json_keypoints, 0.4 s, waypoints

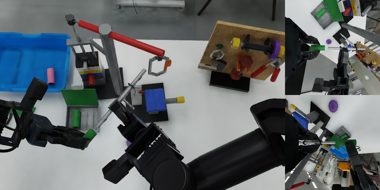R 415 93 227, 68 44 -59, 29 57 77, 15. L 317 190 202, -6 -73 -68, -58 -53 62, 26. Camera 171 15 1012, 33 0 -94, 1 -100 0
{"right": {"points": [333.2, 40.8, 297.6, 409.9, 83.3, 213.8, 420.1, 103.4, 240.6]}, "left": {"points": [324.4, 277.5, 283.8, 303.4, 177.4, 216.9, 329.9, 201.7, 188.0]}}

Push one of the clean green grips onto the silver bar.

{"right": {"points": [333.3, 40.6, 297.4, 412.3, 87.2, 219.5, 418.1, 98.7, 234.8]}, "left": {"points": [346.5, 259.1, 288.6, 329.3, 162.5, 217.7, 348.0, 179.4, 197.5]}}
